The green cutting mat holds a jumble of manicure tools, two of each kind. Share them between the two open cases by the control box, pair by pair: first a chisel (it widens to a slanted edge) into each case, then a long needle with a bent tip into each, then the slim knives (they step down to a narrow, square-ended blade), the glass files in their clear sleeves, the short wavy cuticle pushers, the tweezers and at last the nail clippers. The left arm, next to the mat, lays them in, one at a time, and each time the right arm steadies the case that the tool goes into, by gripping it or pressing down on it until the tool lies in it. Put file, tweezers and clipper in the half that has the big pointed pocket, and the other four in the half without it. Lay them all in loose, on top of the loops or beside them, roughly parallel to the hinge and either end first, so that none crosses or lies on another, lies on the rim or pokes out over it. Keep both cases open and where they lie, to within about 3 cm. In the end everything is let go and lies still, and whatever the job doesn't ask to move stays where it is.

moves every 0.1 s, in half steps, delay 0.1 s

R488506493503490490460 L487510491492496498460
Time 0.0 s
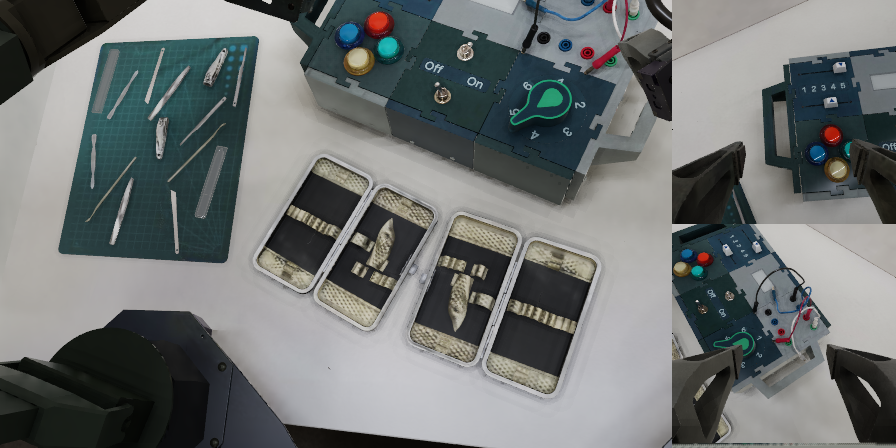C571 R544622321473573562412507453071 L471620349532572562583510446070

R475512483505478480460 L477518481486492499460
R452518473506470474460 L460528472482488499466
R442522465506468472463 L450530465482486497485
R438524464508466469475 L446530461482484497495
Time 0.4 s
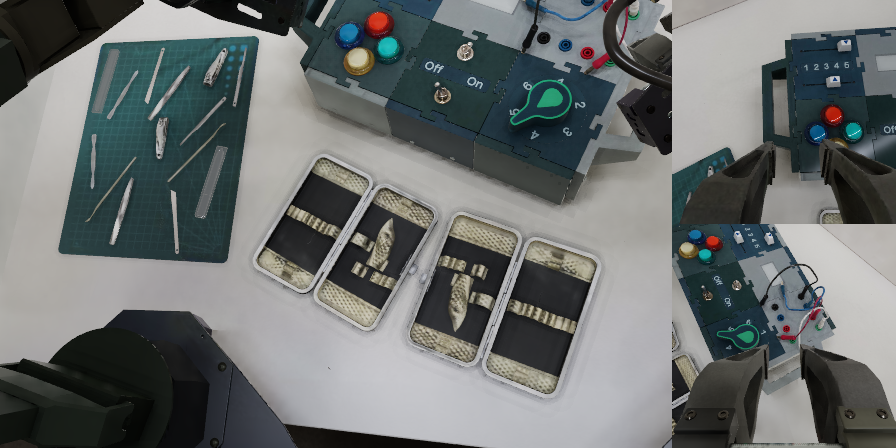C571 R538624317474575561421519442006 L465626345529578555587503450024

R440524463508464467494 L446530461482486497500
R442524465508464469500 L448532461482486499500
R442524465508466469500 L448534461482486499500
R442522465508468471500 L448534459482486501500
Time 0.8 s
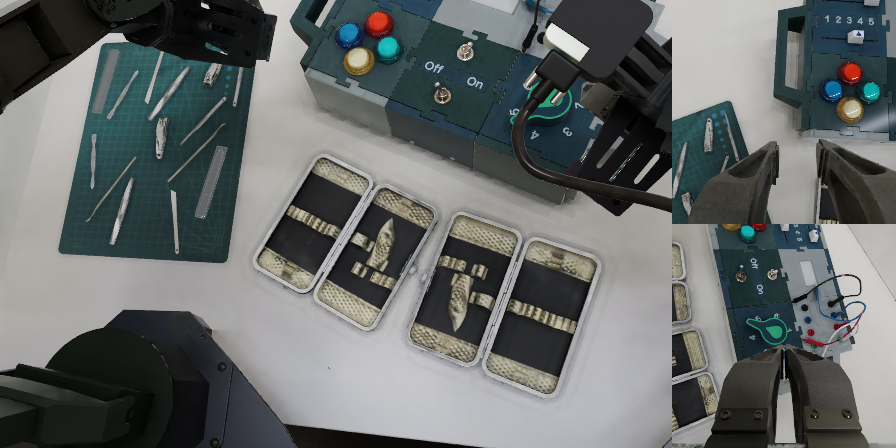C571 R528630310476578558440535428000 L455633338525585547591496458024

R438520466508466471500 L446534461482484501500
R436516470508466473500 L448536461482486501500
R436516470507468476500 L448538459482484501500
R434516470507468476500 L448538459482484501500
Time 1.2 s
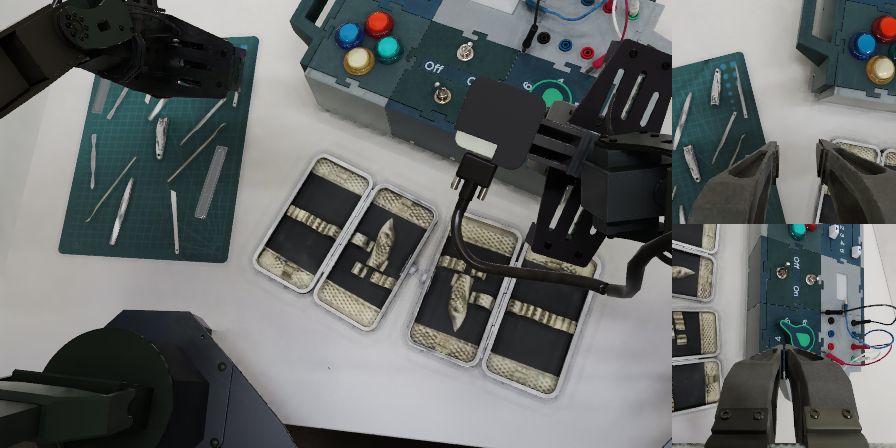C571 R519635304478580556464547419000 L446640331520590539594493468024

R434518470507468476500 L450540459480484503500
R434516470509466477500 L450544461480484503500
R434518468507466478500 L450548459480486503500
R434520468507466478500 L450548459480484503500
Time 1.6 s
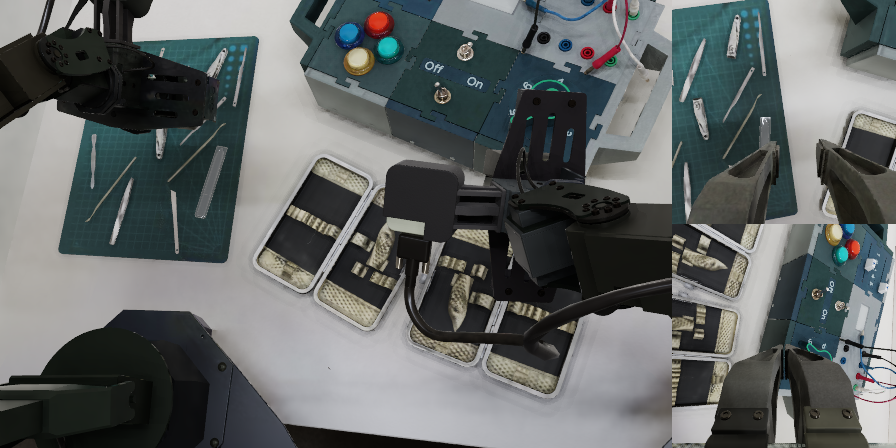C571 R510639299480582554485552416000 L438646325516593532597491477024

R434520468507466478500 L450548459480484505500
R438518470507466478500 L454548463480484505500
R442516471505468478500 L458544466480484505500
R448514473505468480500 L462542470482484505500
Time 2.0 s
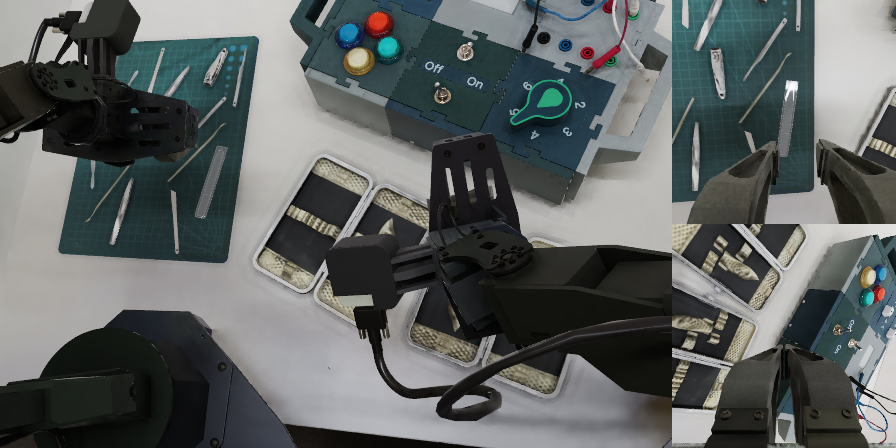C571 R500644293482583552513555417000 L430654318511597522599491488024

R452514475505468480500 L466540470482484505500
R457512478505466480500 L472538474482482507500
R463510482503468482500 L477532479482484507500
R471504488501480490500 L485522487488492505500
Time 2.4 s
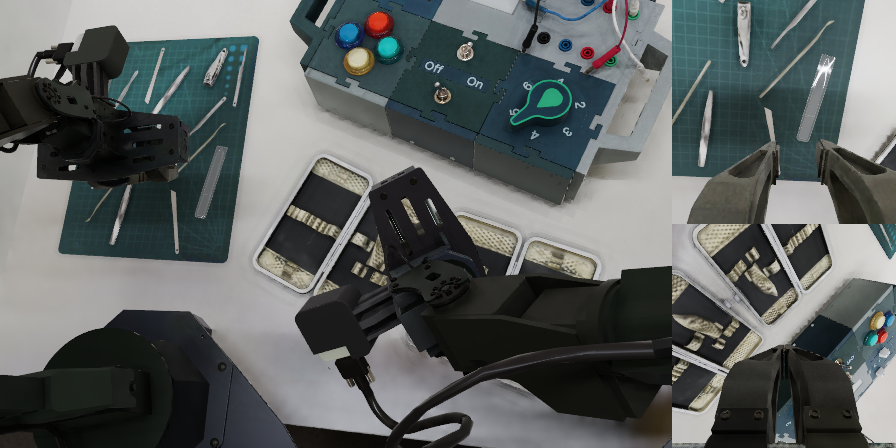C571 R493649289484585550538552424000 L424661314506599512600494500024

R477502489503482490500 L488518493490492505500
R477502489503478490500 L488516497492490504500
R477500489503478490500 L488514499492490504500
R484496493502488496500 L492508504496494504500
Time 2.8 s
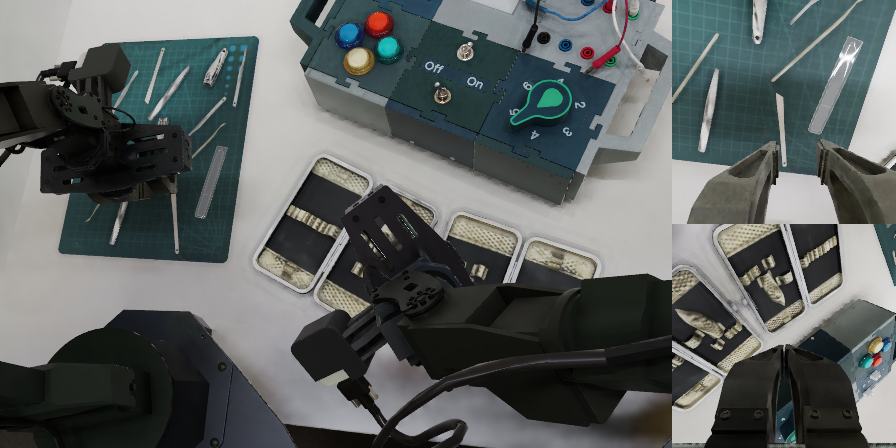C571 R491651288485586549553549431000 L422665311503600505600496507024

R484496495502488496500 L492508504496494504500
R484498493502484492500 L494510504494494504500
R482498493502484494500 L496510504494494504500
R486498495502490498500 L498508504
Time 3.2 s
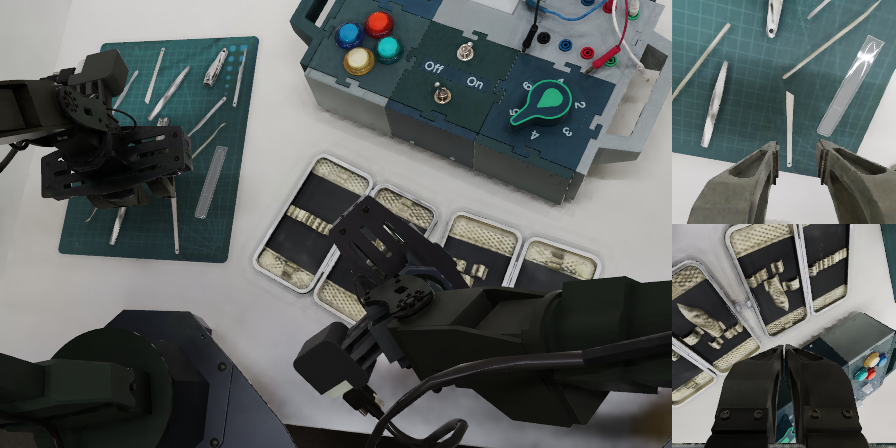C571 R490653287486587548562546436000 L421667310501600501599499513024

R486496497502494500500 L500508508
R488494497 L502504508
R488490497 L501500510
R486488497 L501498510
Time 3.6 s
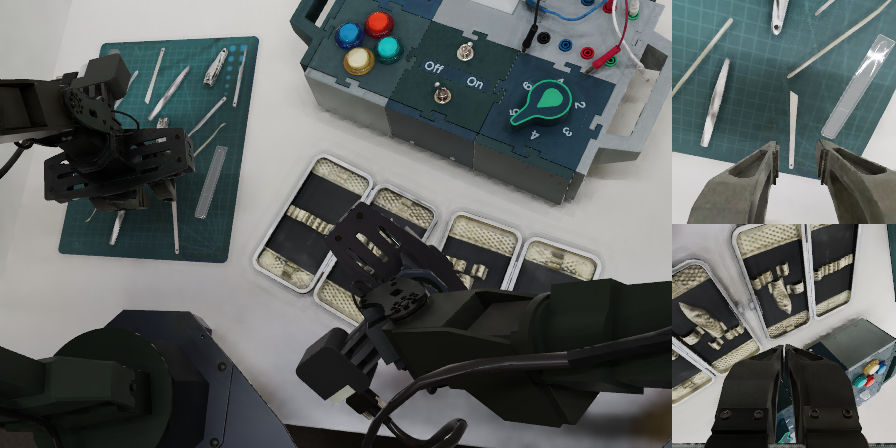C571 R490654287487587548565544438000 L421669310500600499599500514024

R488488495 L501498510
R488488495 L500498508
R492490496 L502498508
R496492500 L502498506
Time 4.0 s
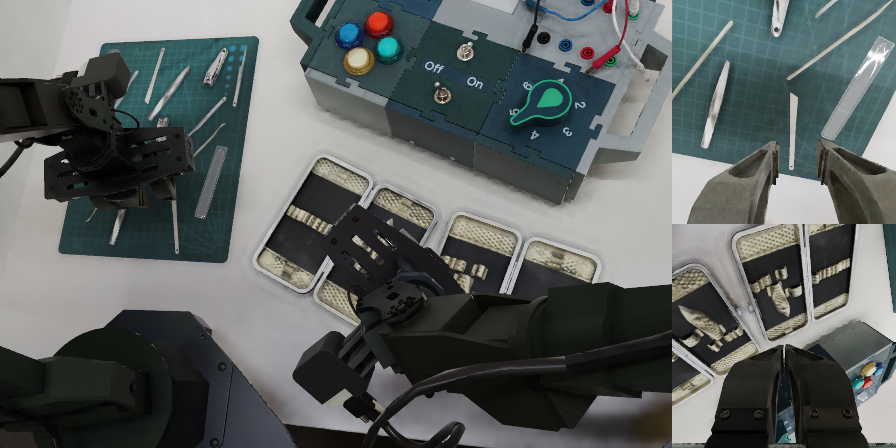C571 R489654286486587548565544439000 L421669310500600499599500514024

R496492502 L500498504
R496492500
R498494500
hold
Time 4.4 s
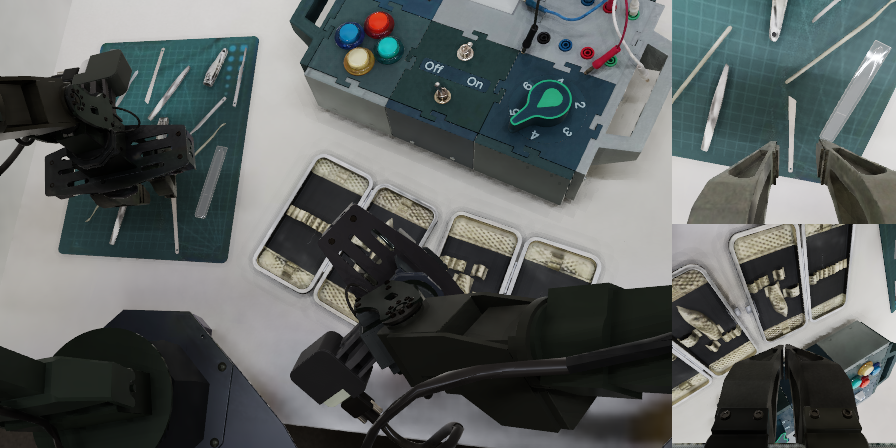C571 R488653287486586548565545439000 L421669311500600500599500513024

hold
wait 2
L500506498
L502510494
L502514492
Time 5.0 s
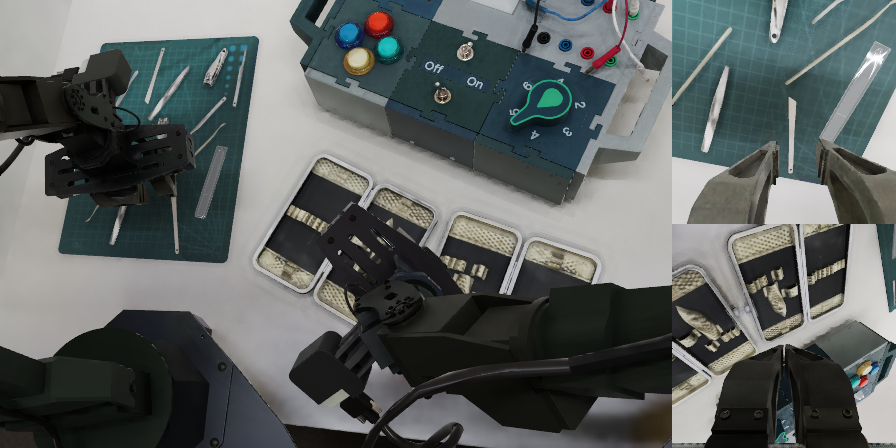C571 R488653287485586548565545439000 L421669312500600501599500513024

L501516486
L501518482
L503518480
L501518480
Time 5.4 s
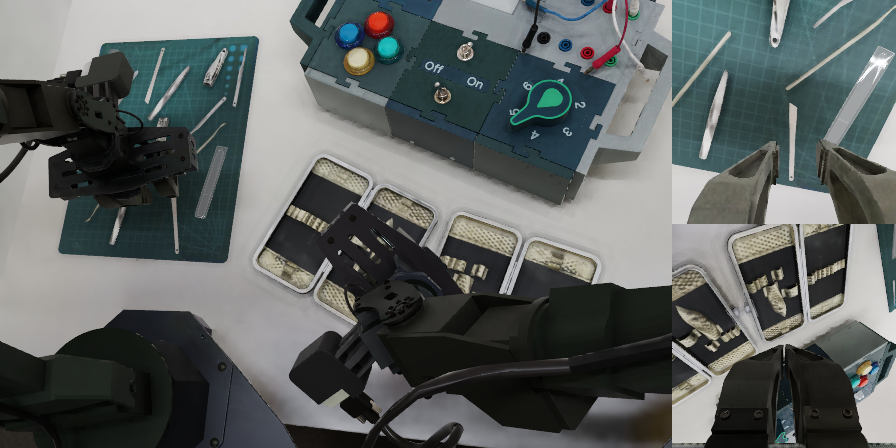C571 R488653287485586548565545439000 L420671312500600502599500513024

L503520478
L501518478
L503518478496502500500
L501518478
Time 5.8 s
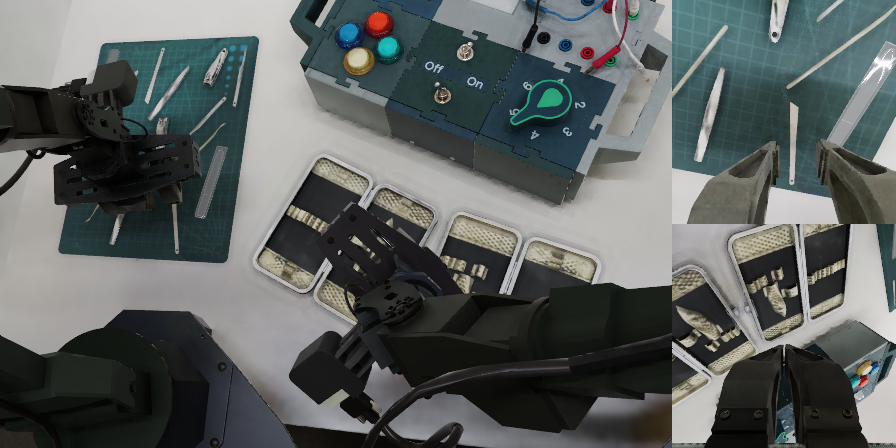C571 R488653287485586548565545439000 L421673311500600502599500513024

L501518480
L503518478
L503518478
L503516478
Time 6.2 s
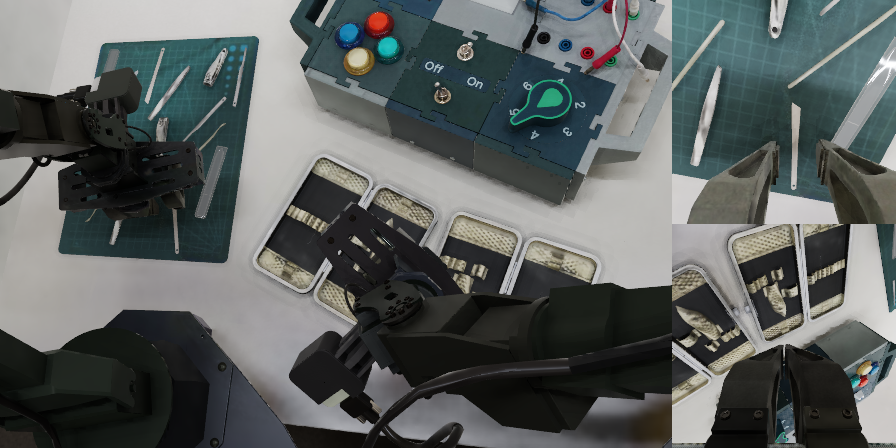C571 R488653287485586548565545439000 L420675310499600502599500513024

L503518478
L503518476
L503518476
L503518476
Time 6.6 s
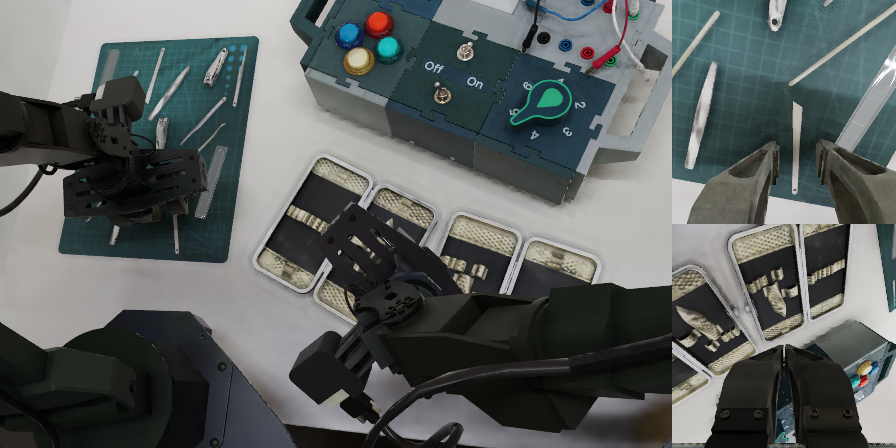C571 R488653287485586548565545439000 L421677309499600502599501513024

L504518474
L503516476
L500500500500500500500
L500500500
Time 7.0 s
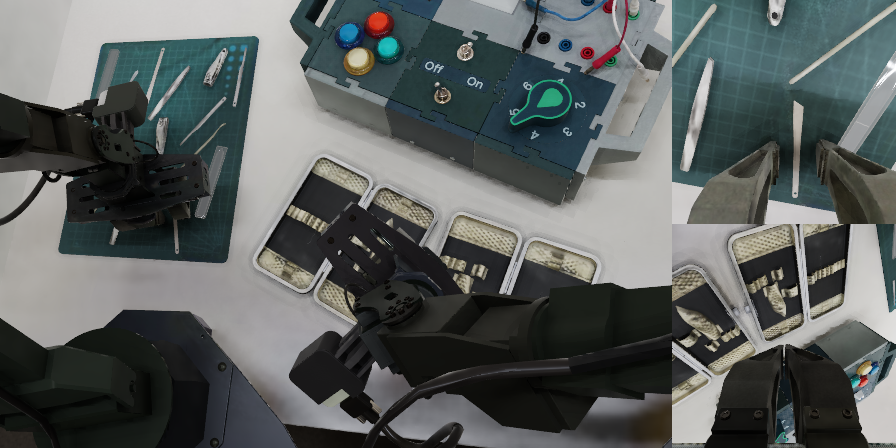C571 R488653287485586548565545439000 L421679308499600503599501513024

L500500496
L500498494
L502498494
L500498494
L500498496500500500477
L500498496500500500477
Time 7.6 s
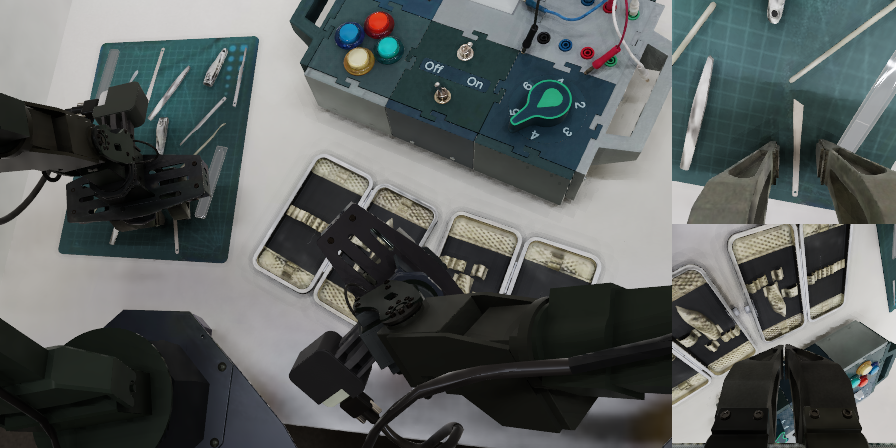C571 R488653287485586548565545439000 L421679308499600502599501513017

L500498496500500500490
L500498496
L502498494
L502500494
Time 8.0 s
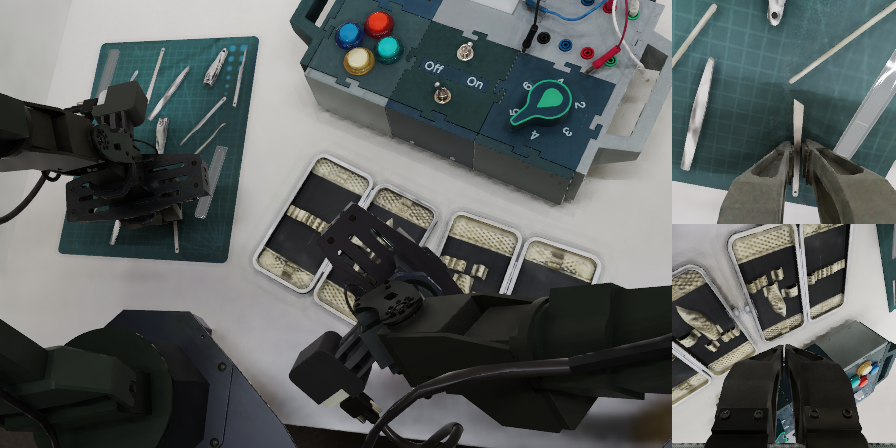C571 R488653287485586548565545439000 L421678308499600503599501513004

L500480496498500500507
L500460496
L500446498
L500442500
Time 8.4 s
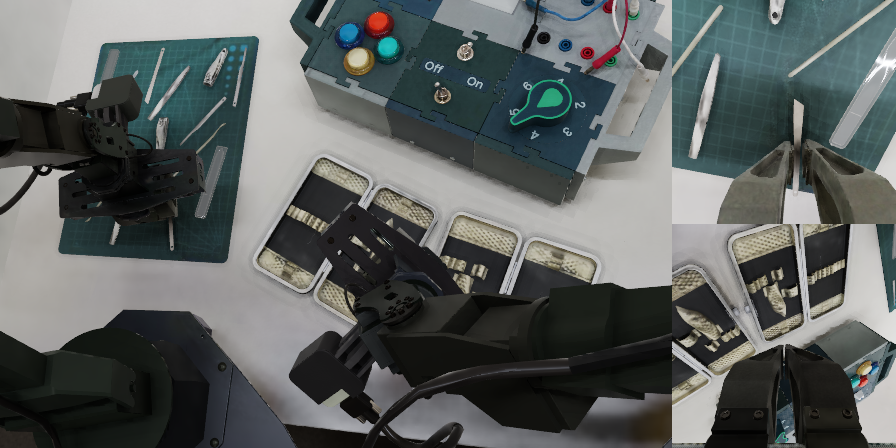C571 R488653287485586548565545439000 L421674308499600502599501513005

L500462498
L500484498
hold
hold
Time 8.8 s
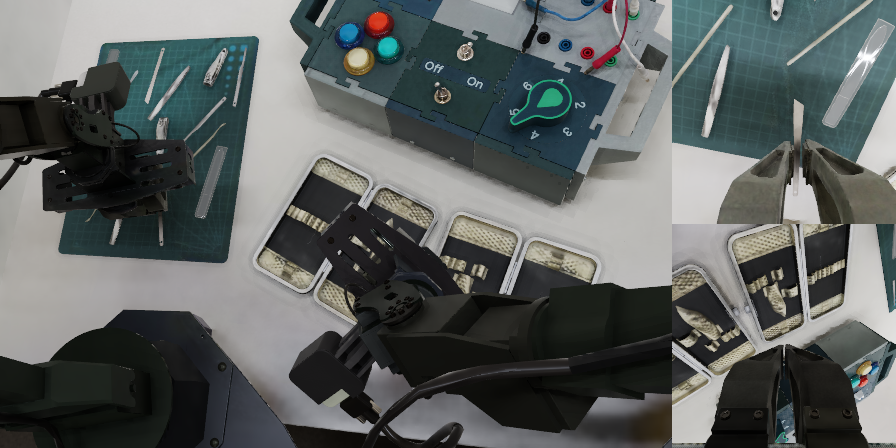C571 R488653287485586548565545439000 L421668307499600502599501512005

hold
R495508510502490494500 L516500503500508502500
R487518523503478488500 L534500504500518502500
R476532509503474484500 L556500507498526502500
R471540492503474482500 L568498506498526502500
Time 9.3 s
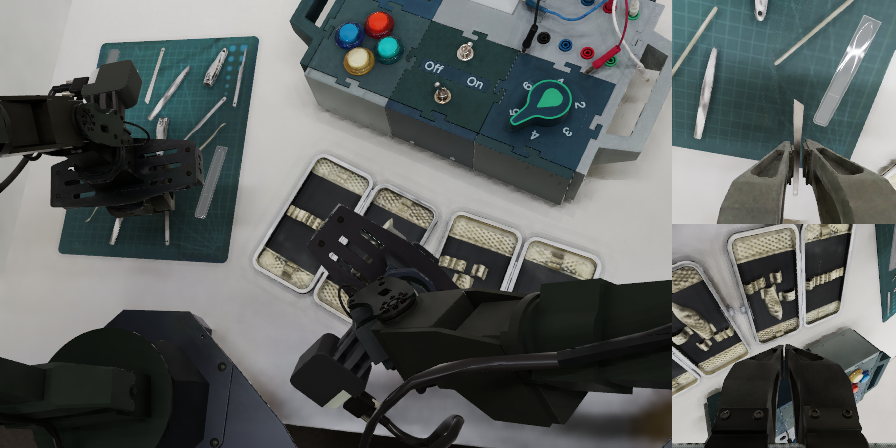C571 R486654288484586548572543446000 L424668307498600501600502507005

R472542472503472482500 L573498508498526504500
R476540459505470482500 L573498514498526504500
R484538459505470482500 L575500514496526502500
R488536463505470482500 L575502512496526502500
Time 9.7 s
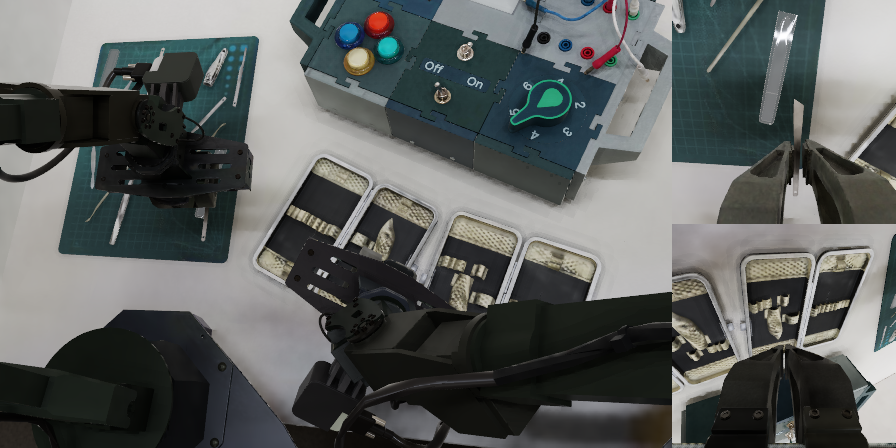C571 R481660284485587547584536460000 L437667308497600500600503492005

R492534468505470482500 L571504510496526502500
R494534472505470482500 L565504510496526502500
R495530476503470482500 L559504511496526502500
R497528478503470482500 L555506511496524502500
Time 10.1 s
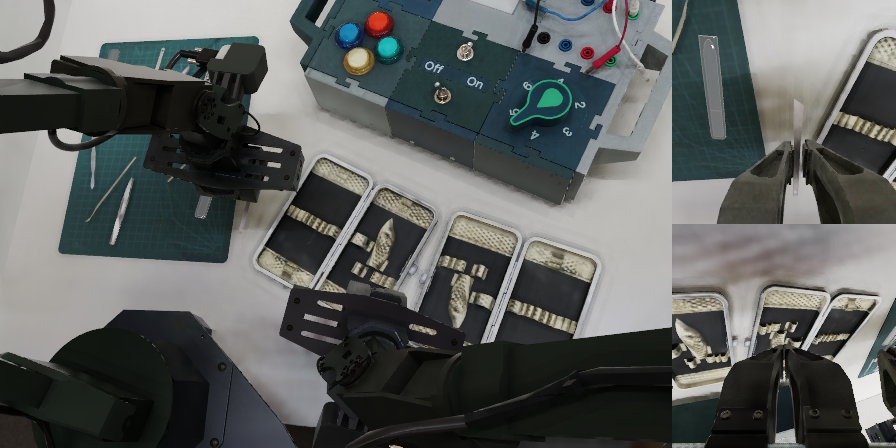C571 R479665278485587547593528477000 L449668309495600498597504476005

R499520486503482488500 L537506508498516502500
R499520488501484490500 L533506508498518502500
R502518492503484490500 L531508508498518502500
R502516494502486492500 L527506508498516502500
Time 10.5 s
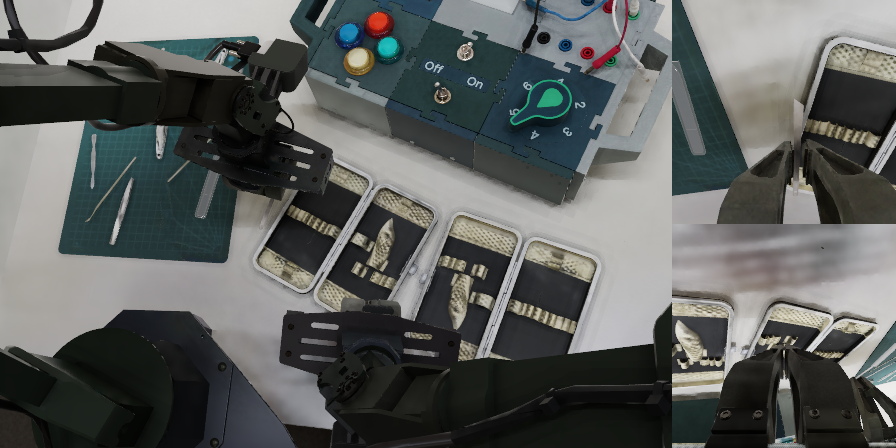C571 R479667276485587547597522490000 L455668309493600497594505466005

R502516494502490494500 L526508506498518502500
R504516496502494494500 L522508507498518500500
R504514498502496496500 L522508507498518500500
R504510496 L516506505498512500500
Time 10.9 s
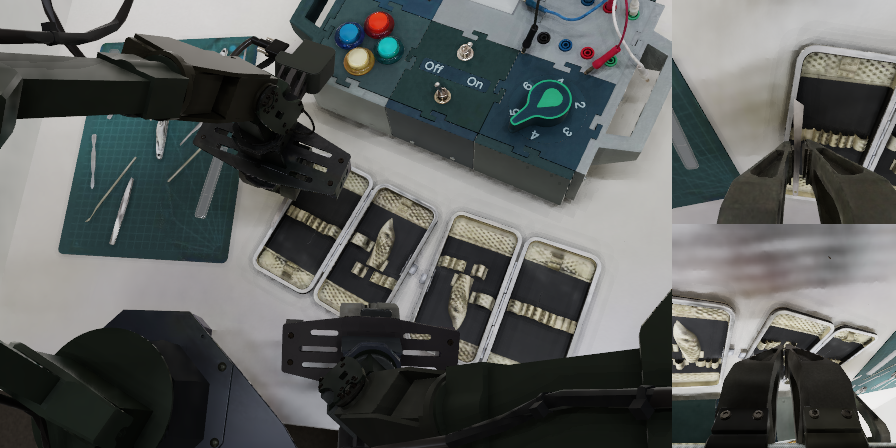C571 R478669276485587547598519495000 L459670310492600496590506456005

R504508498 L516508505498512500500
R506508496 L516510505498514500500
R506508498 L516510505498514500500
R506508498 L514510505498510500500
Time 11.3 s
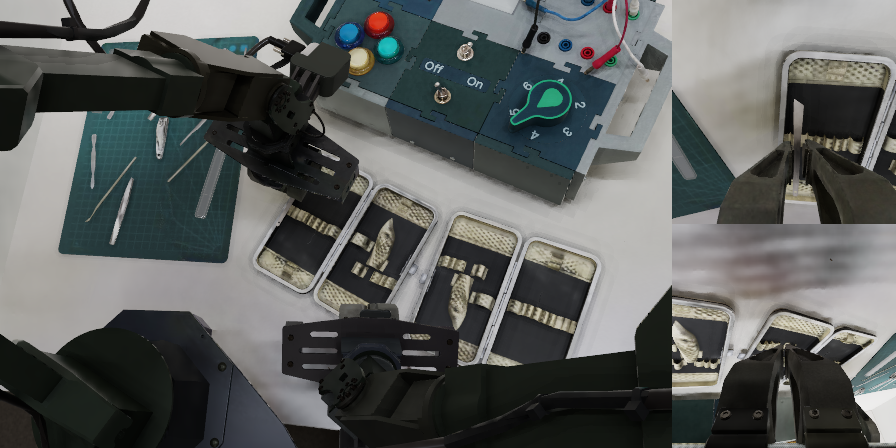C571 R478669276485587547598519496000 L461671310491600495587505451005

R504504500 L510510507500506500500
L508508506
R504502500 L506504506
R504502500 L508502506
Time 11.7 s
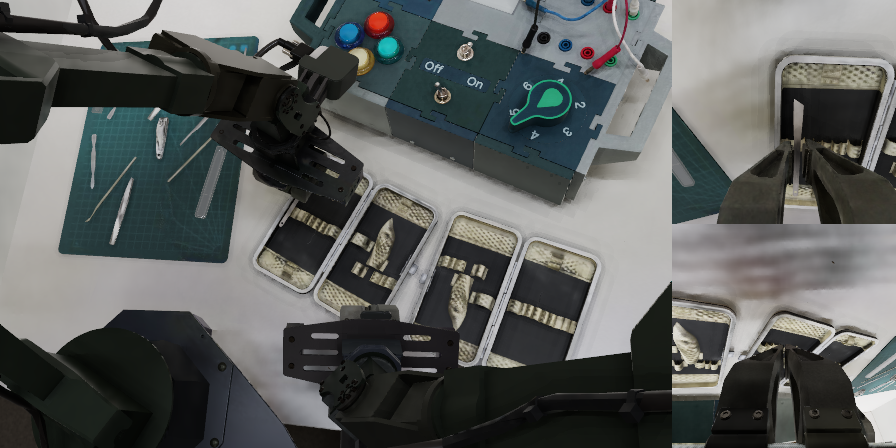C571 R478670275485587547598519496000 L461672310491599495586505449005

L508502506
R504502500 L506502506
L504502504
hold
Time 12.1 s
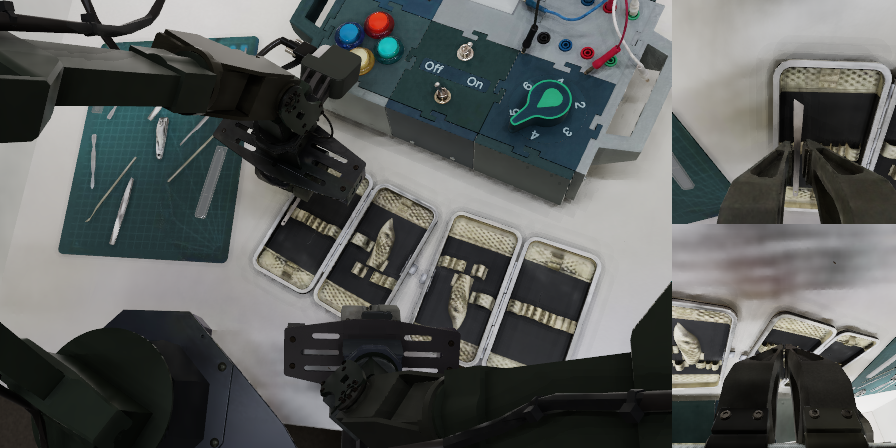C571 R479670275486587547598518496000 L462672310491599495586505449005

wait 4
R491512511498502500500 L500502500500502502500
R485522519500506498500 L500504502
R481514519
R485512521 L500506502500500502500
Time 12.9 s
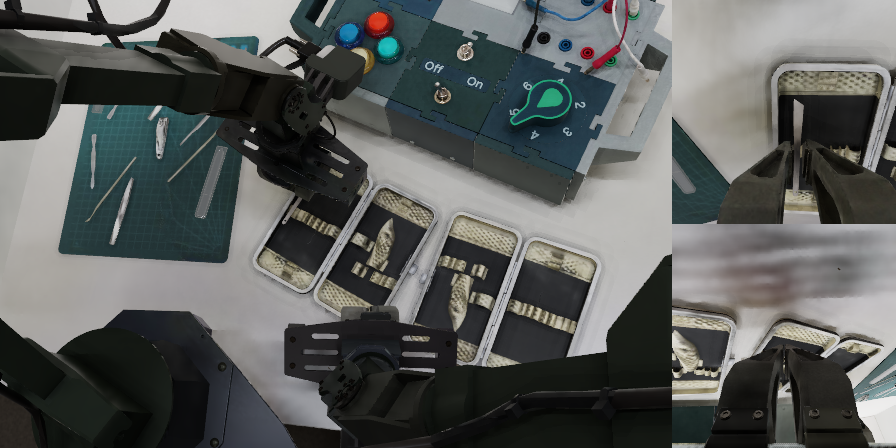C571 R478673276487588547598517495000 L462672311490599495585506447005

R489516521 L498506502502500502500
R491510515 L500504500
R491510511 L500504500502500502500
R488510509 L498506498500500504500
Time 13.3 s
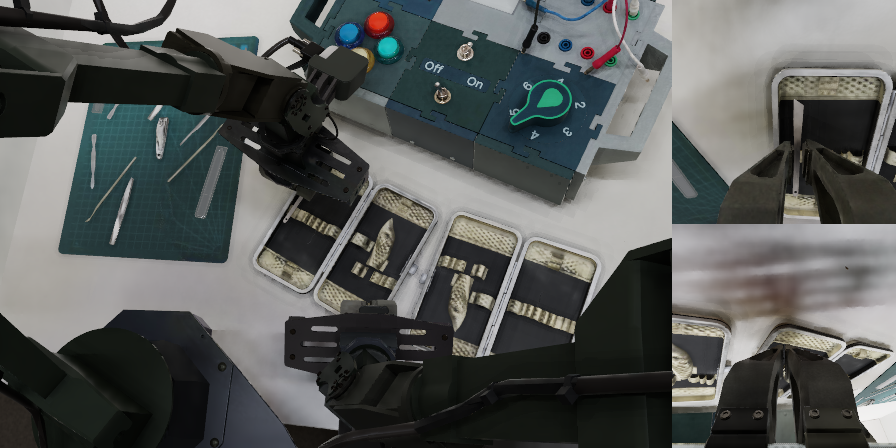C571 R478676278489588547599516494000 L462673311490599497584507446005

R490508507 L496506496
R490506507 L498506498
R492508508 L498506500502500504500
R494508506 L498504500
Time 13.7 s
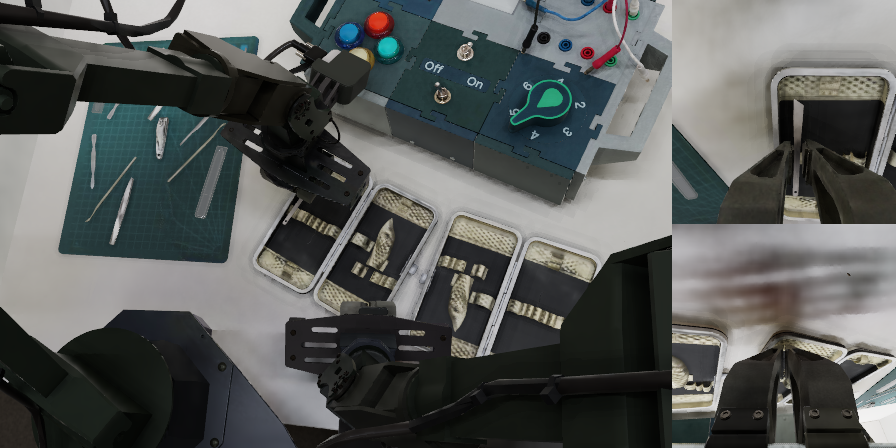C571 R478678278488587547598517494000 L462674311488599497583509446005

R496512504 L500504500
R498514502
R500516502
R502516502
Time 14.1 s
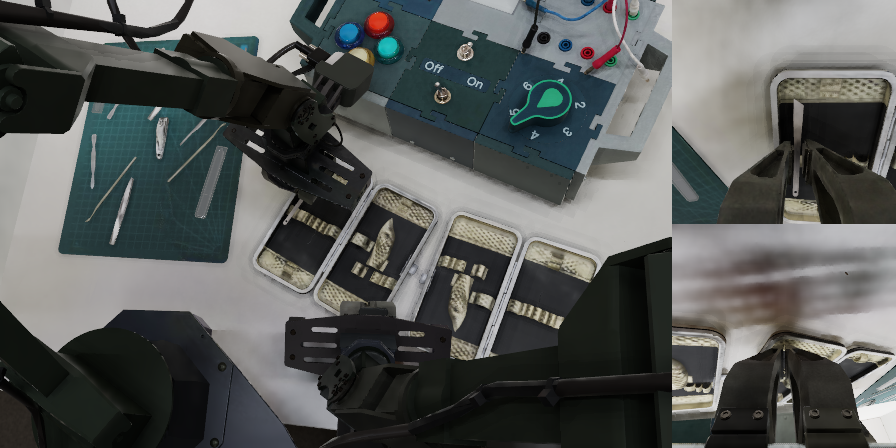C571 R477678278488587548598518493000 L462675311487599498583510445005

R502514502
R500514502
R500514502
R500514500
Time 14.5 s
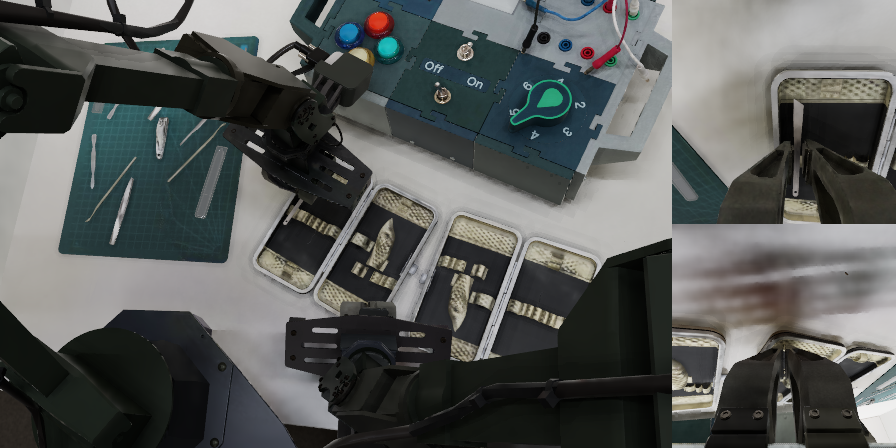C571 R477678278487587548598518494000 L462675311487599498583510445005

R502514500
R500514502
R500514500
R502514502
R502514502 L500500498500502502514
R500514502 L500500498500502502508
R500514502
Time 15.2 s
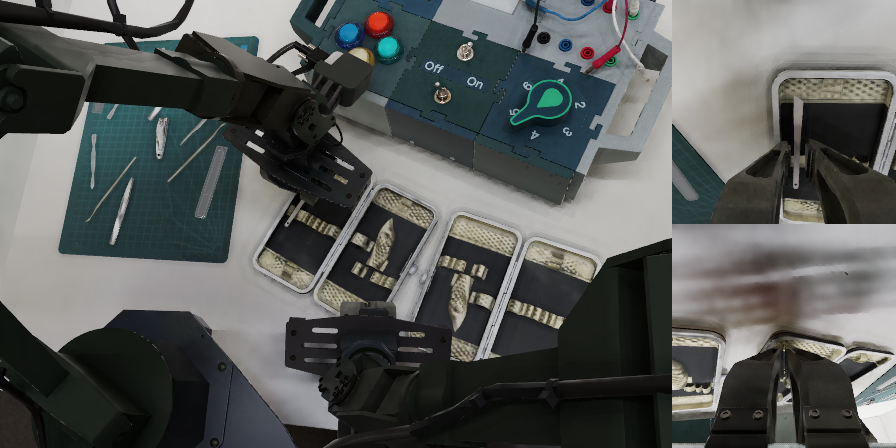C571 R477678278487587548598518494000 L462675311486599498583510445014

R500514500
R502514500
R502514502
R500514502
R500514502 L494488506500496498500
R502514502 L489472513502494498500
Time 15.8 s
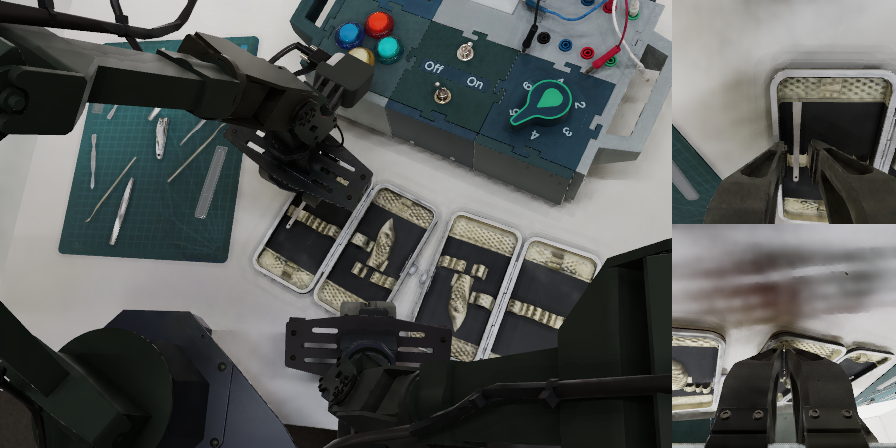C571 R477678278487587548598518494000 L462675311486599498583511445013

R502514502 L474464530504492496510
R500514502 L460460544504490494510
R500514502 L449468553504488494506
R502514502 L447476557504488496500
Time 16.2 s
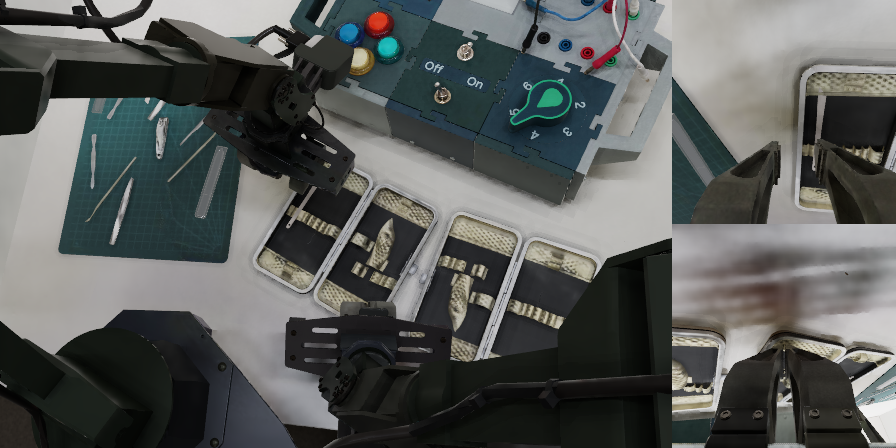C571 R477678278487587548598518494000 L457671315487599497585509448022

R502514500 L445484557504490496500
R500514502 L445488557504490496500
R496500504 L445494555504490496500
R490486507 L443496553502490496500
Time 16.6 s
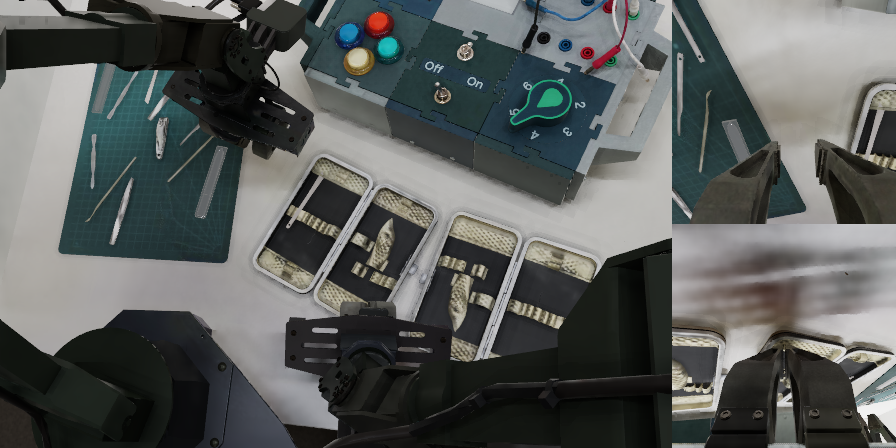C571 R477678278487587548598518494000 L447668325490599498588508454022

R494470502 L443498553502490496500
R496452496 L443498553502490496500
R502440504496504504500 L443498553504490496500
R508440508494506502500 L441498553502490496500
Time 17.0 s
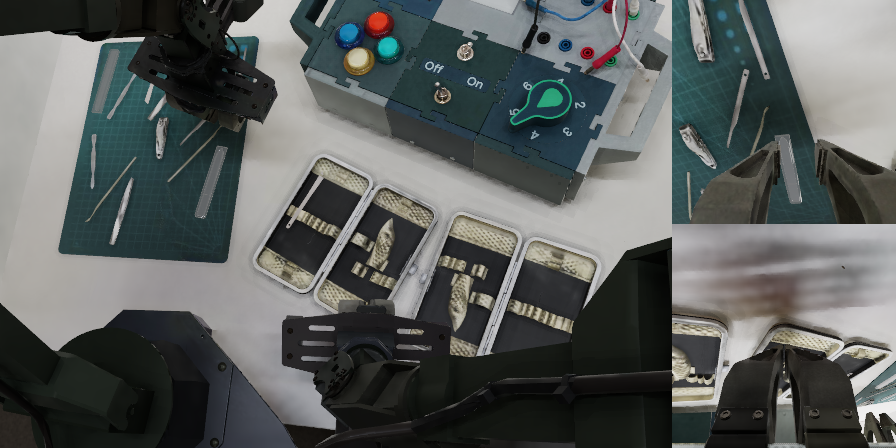C571 R478674278489588547599516494000 L439668333492600498590507458022

R531452514492508502500 L441498553502490496500
R553462523490510501500 L441496553502490496500
R565476512490510501500 L441496553502490498500
R568484498492510500500 L441496553502490498500
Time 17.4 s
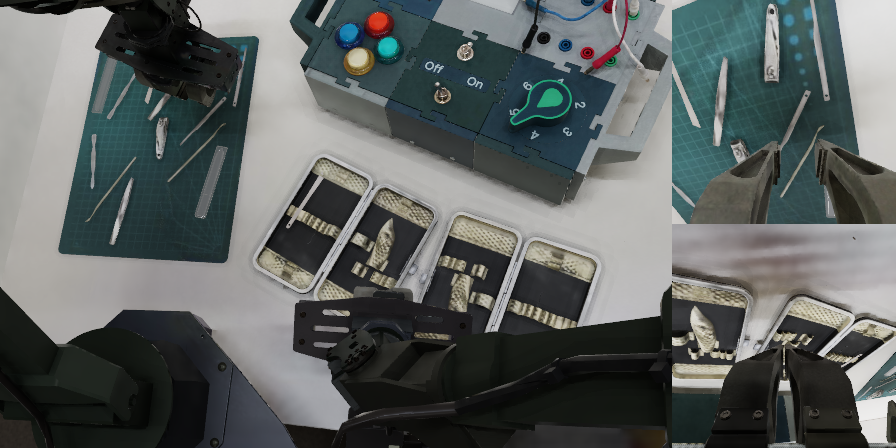C571 R484668279491590543598514490000 L429668341494600498592505462022

R561488480492508500500 L445498551502490496500
R552492471492508500500 L447498549504490496500
R542492466490506499500 L450498545504490496500
R534492460490506499500 L454500539502490496500
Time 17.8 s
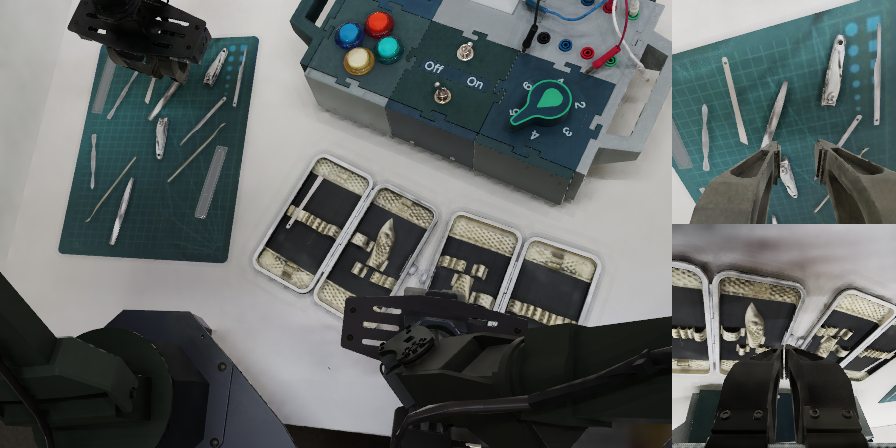C571 R496667276495592539598512484000 L421669350496600498594503467022

R519492475494504500500 L469496526502494498500
R515496477496504500500 L471498524502494498500
R515498477494504500500 L473500526504494498500
R513496479496504500500 L473498522504494498500
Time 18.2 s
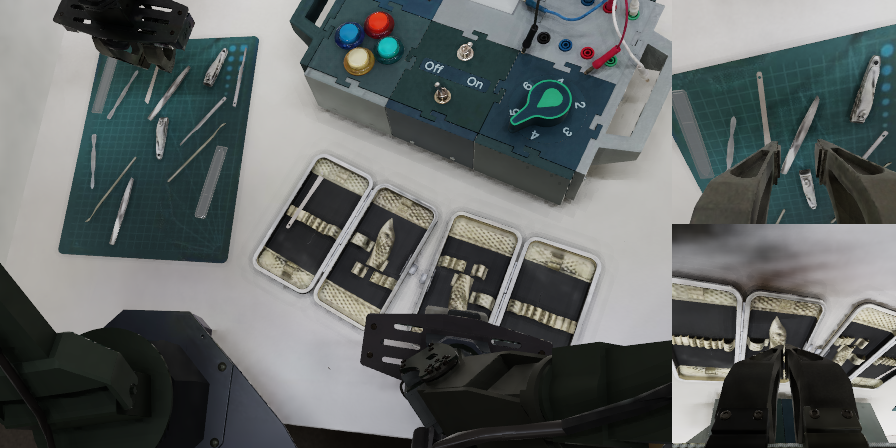C571 R500667271497594535598510481000 L416670354497600498596502471022

R509496483494504500500 L475498519504494498500
R509498483494506500500 L477500517504494498500
R509500485496504498500 L479500517504494498500
R505500490 L483496515
